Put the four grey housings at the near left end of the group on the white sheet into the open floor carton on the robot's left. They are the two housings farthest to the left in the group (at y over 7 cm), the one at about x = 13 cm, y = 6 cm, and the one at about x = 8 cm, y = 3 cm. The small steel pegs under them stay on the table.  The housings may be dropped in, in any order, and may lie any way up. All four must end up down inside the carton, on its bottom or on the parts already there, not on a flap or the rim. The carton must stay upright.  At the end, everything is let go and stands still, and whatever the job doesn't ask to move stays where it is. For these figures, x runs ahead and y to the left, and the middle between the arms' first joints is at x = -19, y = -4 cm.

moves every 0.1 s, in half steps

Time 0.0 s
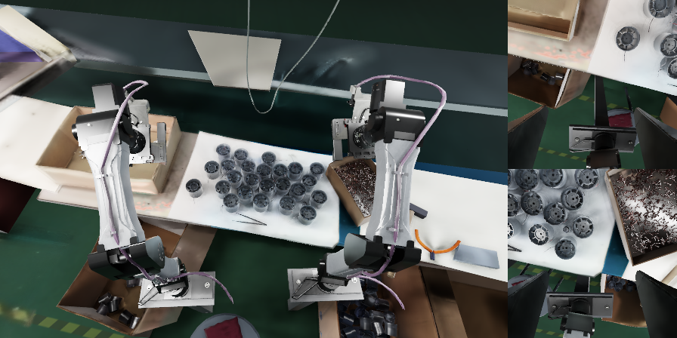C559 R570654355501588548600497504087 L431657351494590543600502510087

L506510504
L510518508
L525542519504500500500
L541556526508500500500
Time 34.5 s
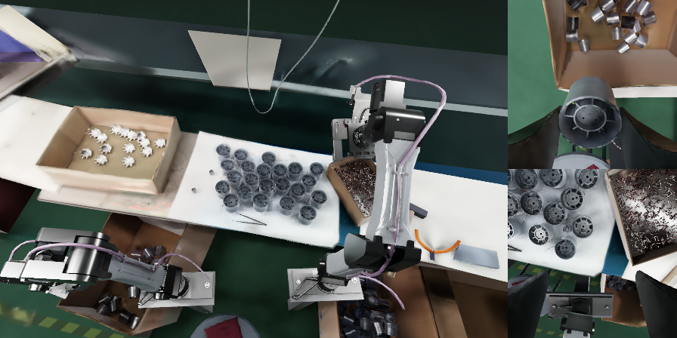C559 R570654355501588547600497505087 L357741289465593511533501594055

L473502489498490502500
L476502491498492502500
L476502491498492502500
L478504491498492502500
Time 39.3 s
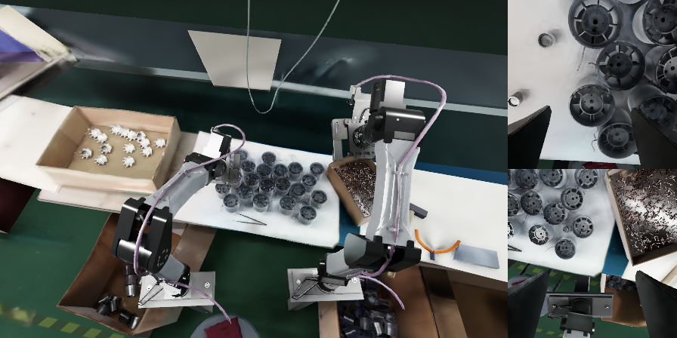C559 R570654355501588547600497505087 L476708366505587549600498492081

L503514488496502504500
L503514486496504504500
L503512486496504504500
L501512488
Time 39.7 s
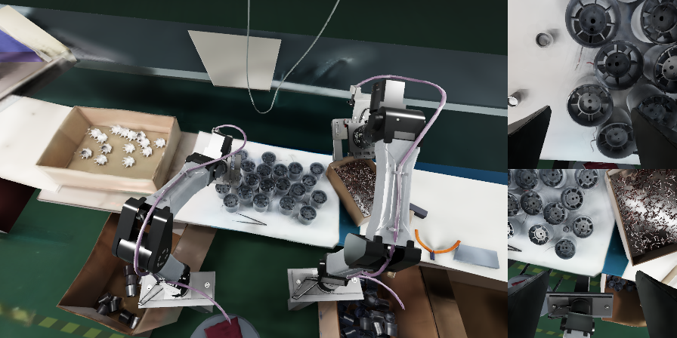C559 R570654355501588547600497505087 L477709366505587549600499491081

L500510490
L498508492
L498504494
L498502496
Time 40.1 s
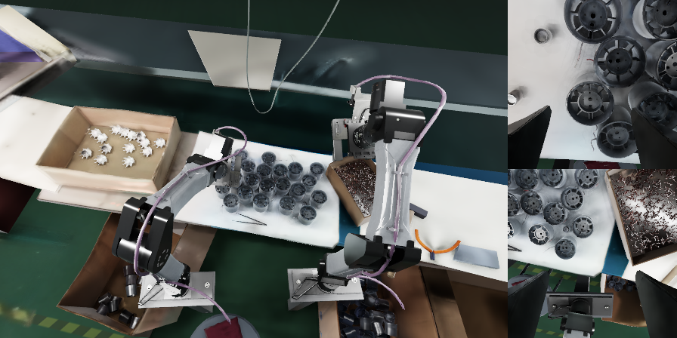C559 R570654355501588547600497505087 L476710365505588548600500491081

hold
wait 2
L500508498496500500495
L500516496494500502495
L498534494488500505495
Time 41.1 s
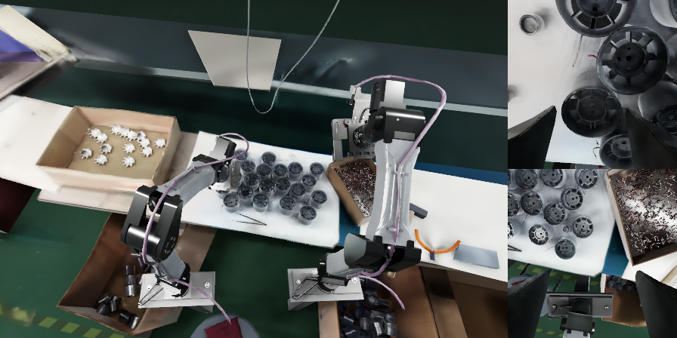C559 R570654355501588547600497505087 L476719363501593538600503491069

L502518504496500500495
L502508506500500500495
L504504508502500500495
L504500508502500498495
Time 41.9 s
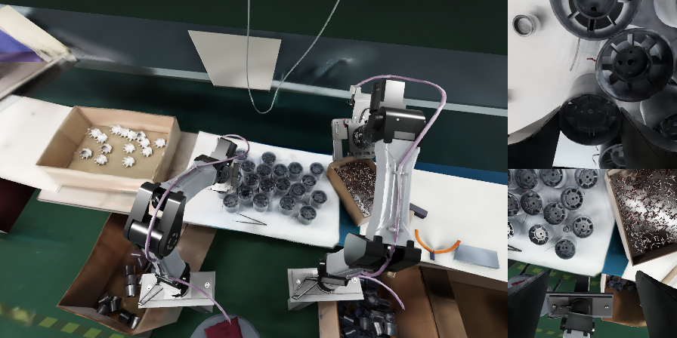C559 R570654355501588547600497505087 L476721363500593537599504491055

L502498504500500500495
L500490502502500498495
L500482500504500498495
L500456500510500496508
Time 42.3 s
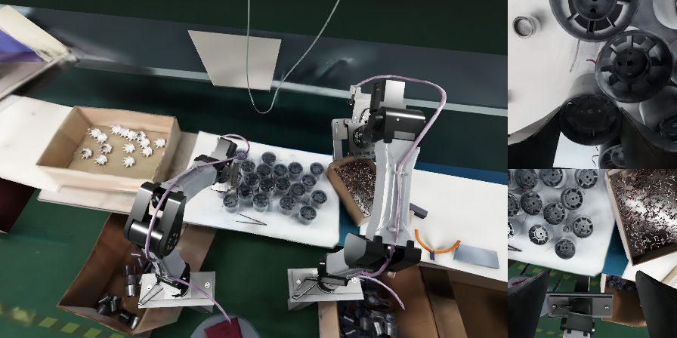C559 R570654355501588547600497505087 L476721363500593537599503491055

L498432498516500493500
L498410496522500491500
L500400498526500489500
L498420496520500491500
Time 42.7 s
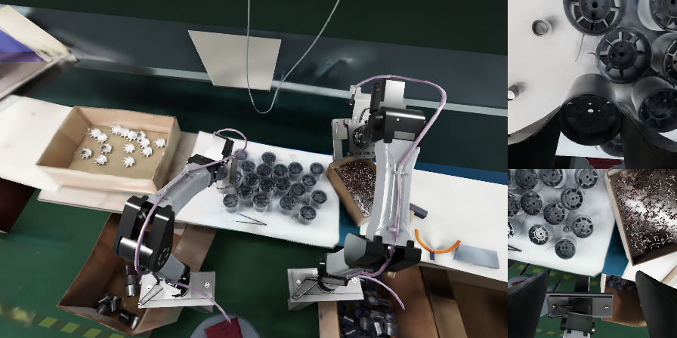C559 R570654355501588547600497505087 L476710363504589546600500491055

L498442494514500493500
L498464496508500496500
L498474498506500498500
L500478498
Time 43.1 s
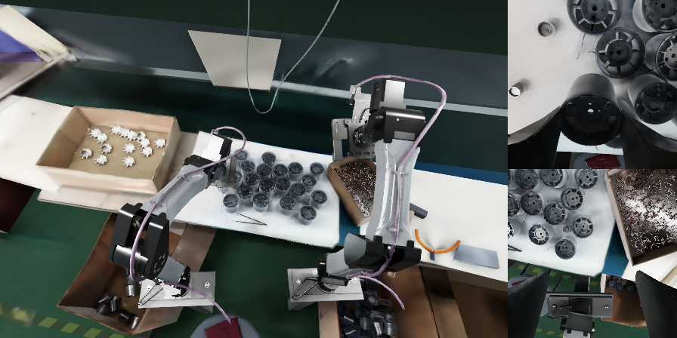C559 R570654355501588547600497505087 L476707363505587548600500491055

L500478498
L498478498
L498478498
L500478500
L500486502
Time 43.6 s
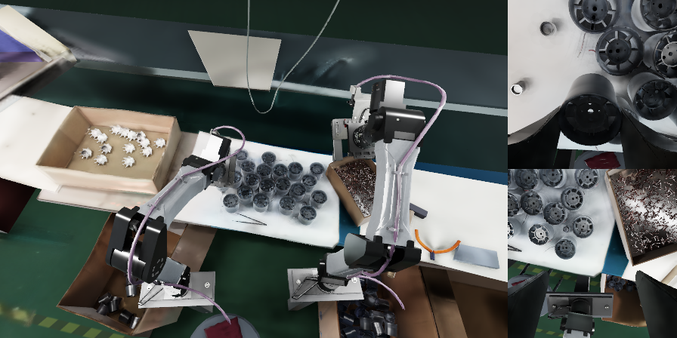C559 R570654355501588547600497505087 L475705362505587549600499491055

L500492502
L500496502
L500494502
L500496502
L502496504
L502496504
L502496504
L502496504
L500496504
L500496502
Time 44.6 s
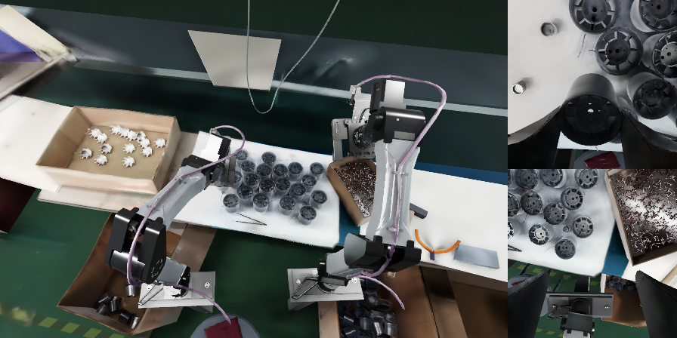C559 R570654355501588547600497505087 L475705362505586550600499491055

L500498502
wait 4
L492496496
L484490493
L459476484500496498500
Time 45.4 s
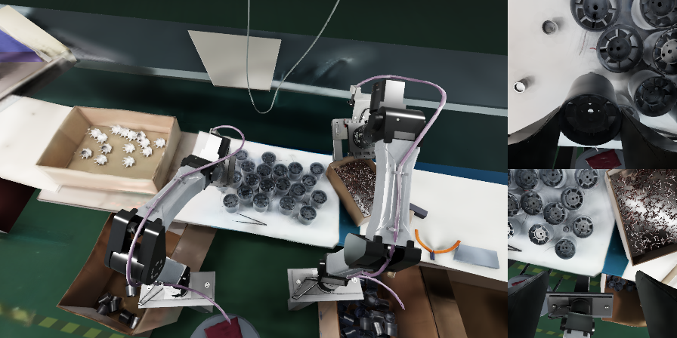C559 R570654355501588547600497505087 L474704361505587549600500491055

L435466479500490498500
L402468466500484498500
L384478455498482498500
L367500440494476498500
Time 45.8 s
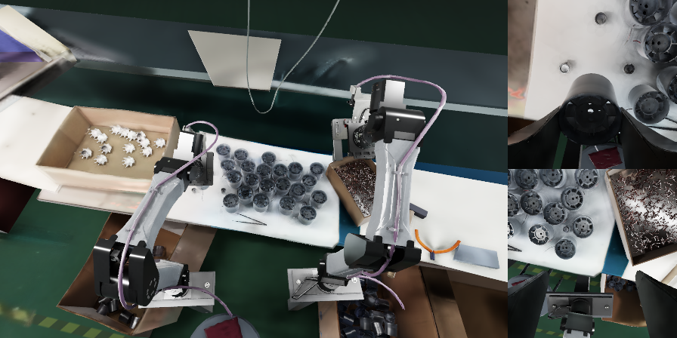C559 R570654355501588547600497505087 L456695357499585552600499504055

L363524428490474498500
L366544420488472497500
L372554416486470495500
L382566411486468493500
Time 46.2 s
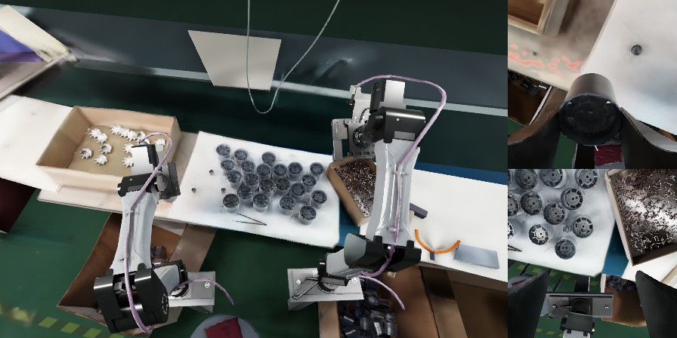C559 R570654355501588547600497505087 L431697346487586549596499528055

L388574409486466493500
L396584407488464493500
L398586410490462492500
L406592408492462492500
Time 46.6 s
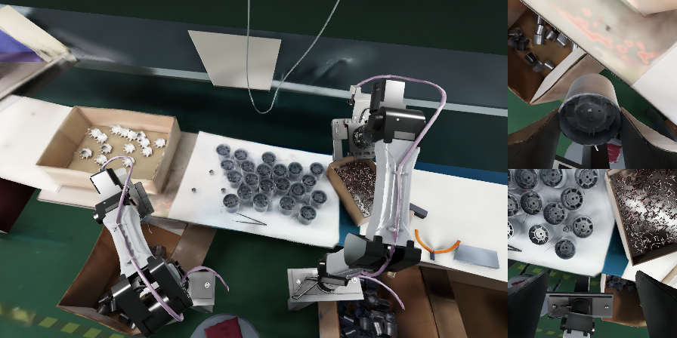C559 R570654355501588547600497505087 L409707331474588540585500553055

L412598408492462490500
L418608406489462486500
L422612403489462486500
L426610405491466486500
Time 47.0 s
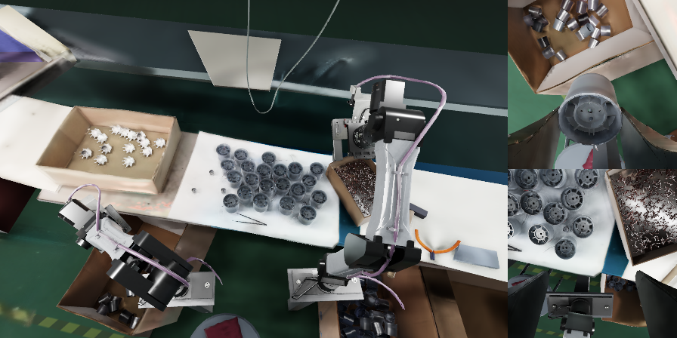C559 R570654355501588547600497505087 L390720316464589529567502575055

L430610405491466484500
L440602415493470484500
L451594424495472484500
L461574444497478488500
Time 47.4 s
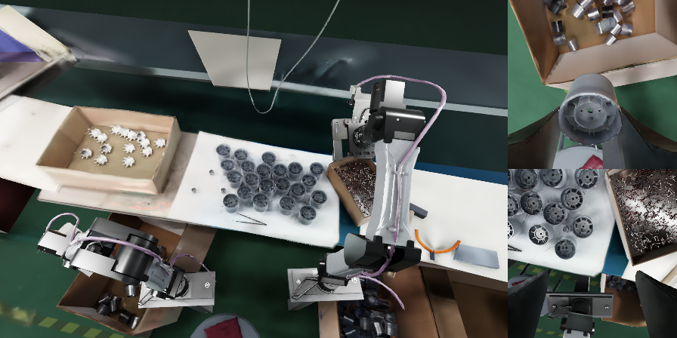C559 R570654355501588547600497505087 L377734302464591518550503586055

L464558456498480492500
L471538471500486496500
L479528479500488496500
L493522486500492496500
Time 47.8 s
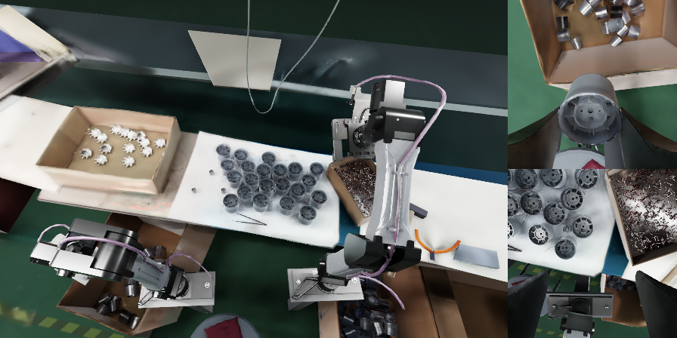C559 R570654355501588547600497505087 L372739298464592515544503590055

L500518492500494496500
L504516494
L504516494
L504516494
L504516494
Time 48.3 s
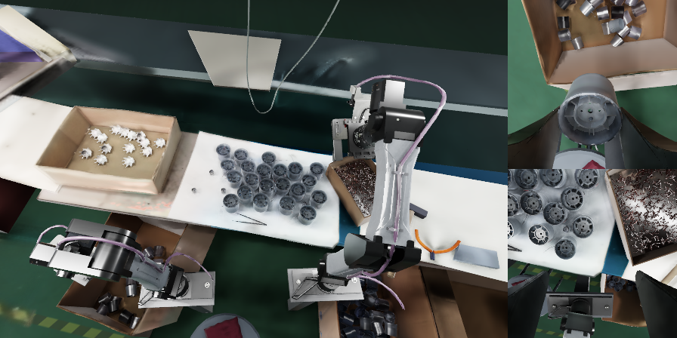C559 R570654355501588547600497505087 L372739298464592514543503590055

L506512496
L504506498
L504504500
L504504500
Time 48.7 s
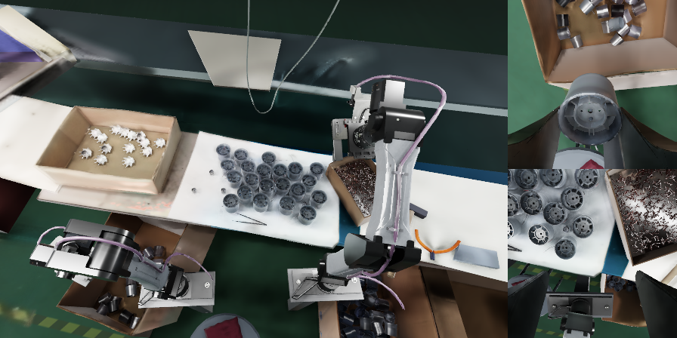C559 R570654355501588547600497505087 L372740297464592514542502591055

L504504500
L504502500
L504502500
L504502500
L504502500
L504502500
L504502500
L504502500
L504502500
L504502500
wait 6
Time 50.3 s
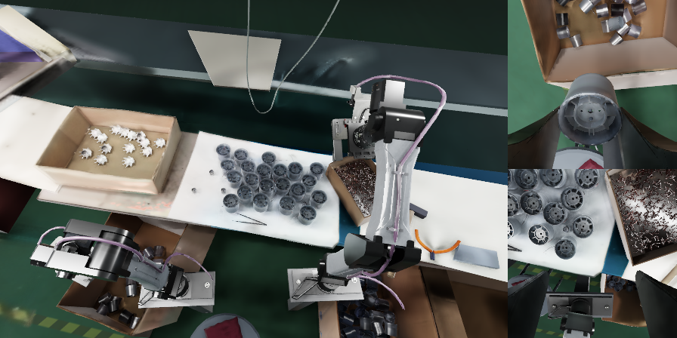C559 R570654355501588547600497505087 L372741297465592514542502591055

hold
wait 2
L500500500500502500526
L500500500500502500526
L500500500500500500516
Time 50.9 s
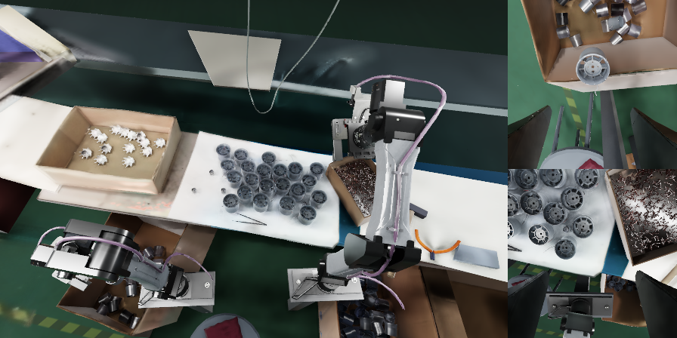C559 R570654355501588547600497505087 L372741297465593514542502591080

hold
hold
hold
L508494504
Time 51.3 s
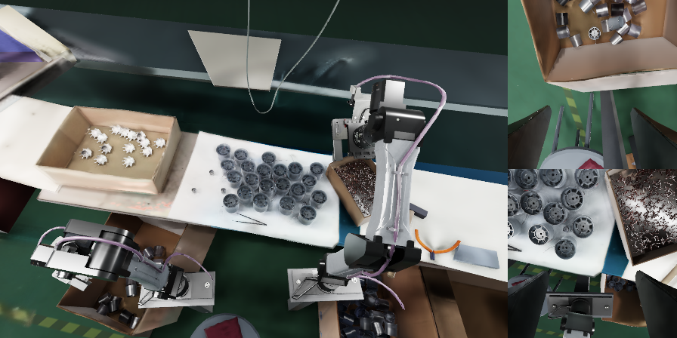C559 R570654355501588547600497505087 L372741297465593514542502591080

L516488507
L541470520502508502500
L557448531502516504500
L580426548504528506500
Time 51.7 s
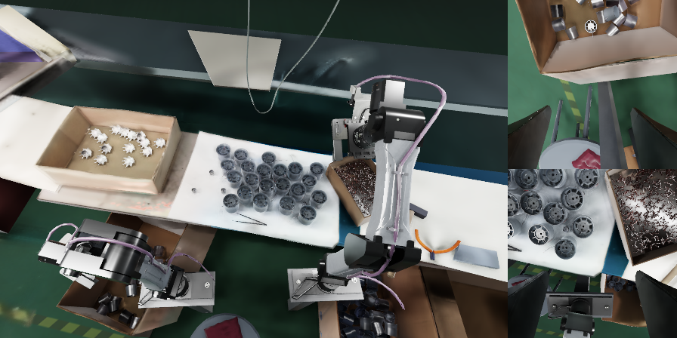C559 R570654355501588547600497505087 L381737299467593515546502589080

L595414560506536506500
L609410565508546508500
L611408571510554508500
L615410571510562508500
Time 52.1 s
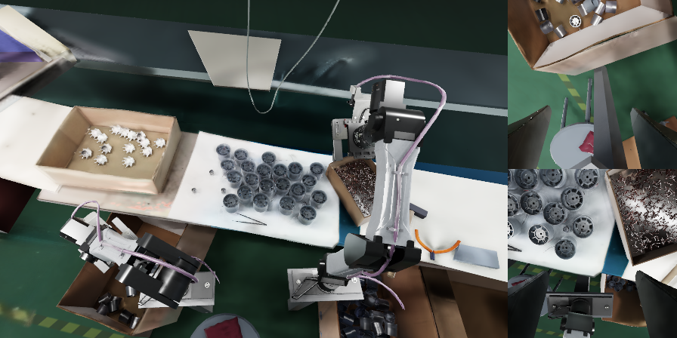C559 R570654355501588547600497505087 L400722308472593524567501574080

L617410571512568505500
L615408575514572507500
L612400581516576509500
L618404585518576507500
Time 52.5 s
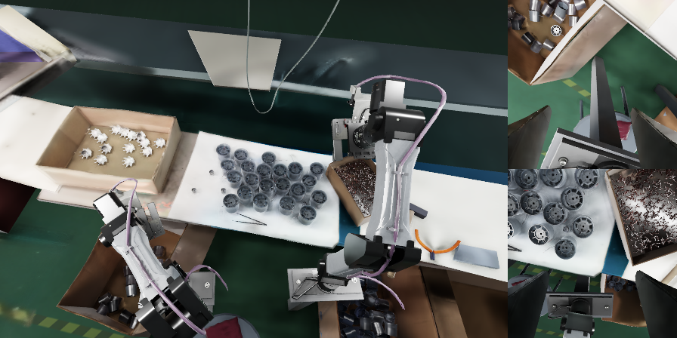C559 R570654355501588547600497505087 L422711318485592536592500538080

L626412580518572503500
L634426576516566501500
L637436574514562501500
L639452572510556502500
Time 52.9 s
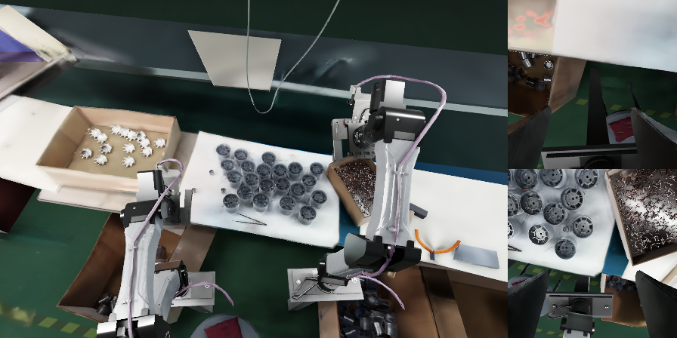C559 R570654355501588547600497505087 L445701330504589546600500493080

L639464574510552502500
L639480574510546502500
L639488574508540502500
L627498566510532500500
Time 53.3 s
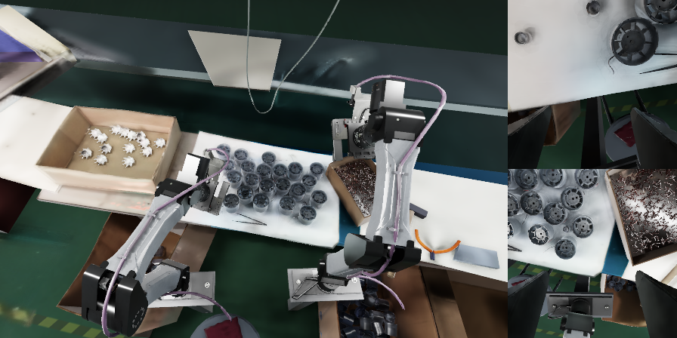C559 R570654355501588547600497505087 L469702342517589543593501462080

L613510561508526500500
L584520546506516500500
L566524539506510500500
L541516526506504500500
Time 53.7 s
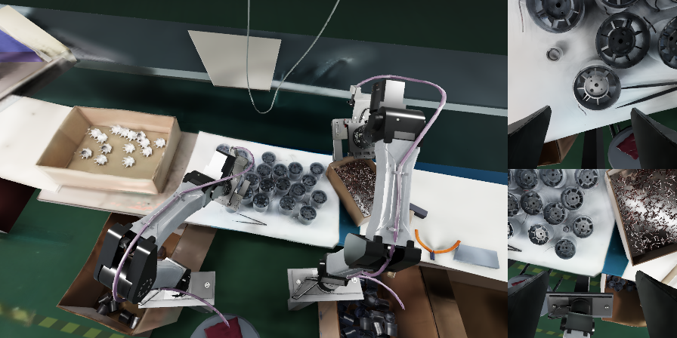C559 R570654355501588547600497505087 L482709349521588542588502453080

L525510517
L514502509
L508500506
L508498502
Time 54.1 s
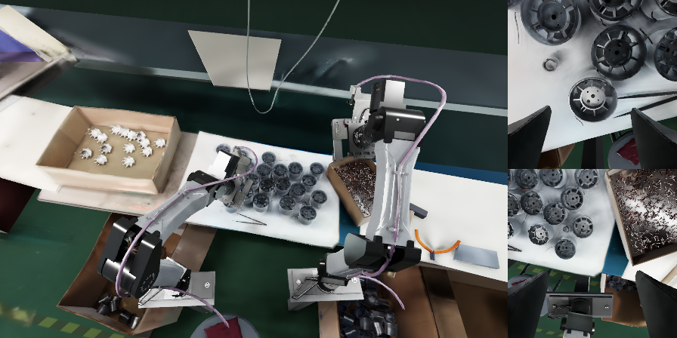C559 R570654355501588547600497505087 L484710350521588543588502453080

L506498502
L506498502
L506498502
L506498502
L504496502
L502496502
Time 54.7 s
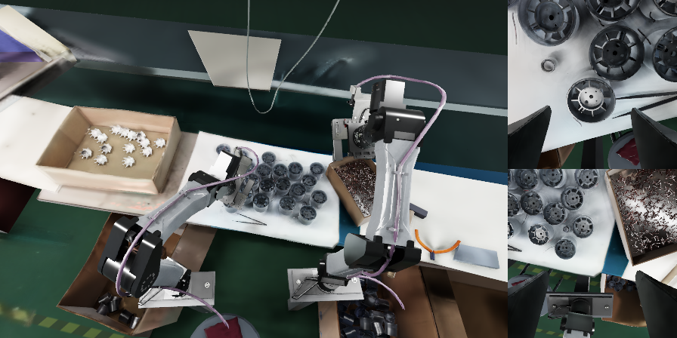C559 R570654355501588547600497505087 L484710350521587544588503453080

L502496502
L502496502
L502496502
L502496502
L502496502
L502496502
L502496502
L500496502
L500496502
L500496504
L500496502
L500496502
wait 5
L500506502498500500495
L500514502496500502495
L498534502492500504495
L498550502486500507495
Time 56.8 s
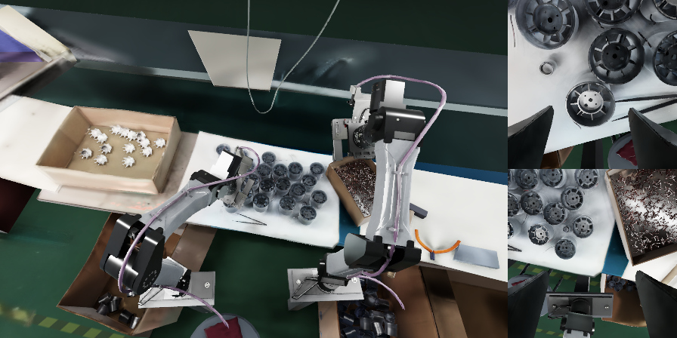C559 R570654355501588547600497505087 L485712351520588542588503453074

L496554498486500507495
L496552496486500507495
L498536496490500504495
L496532494490500504495
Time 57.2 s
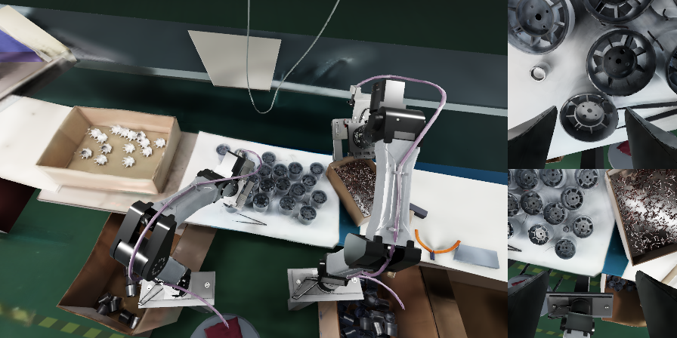C559 R570654355501588547600497505087 L485718351517591537588503452068

L496520496494500502495
L498514498496500502495
L498510498498500502495
L498510498498500500495
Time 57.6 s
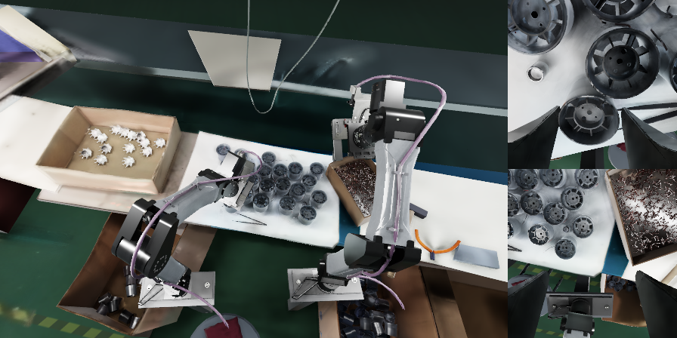C559 R570654355501588547600497505087 L485720350517592536588503452060

L498508498498500500495
L498508498498500500495
L496508496498500502495
L496508496498500502495
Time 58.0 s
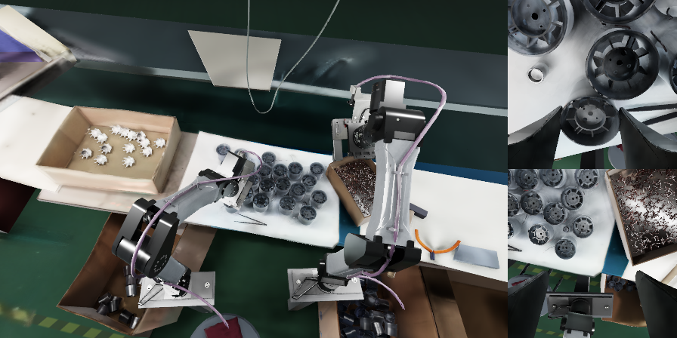C559 R570654355501588547600497505087 L485720351517592536588503452055

L496498496500500500495
L496490494502500498495
L496466494508500496508
L494440492514500491500
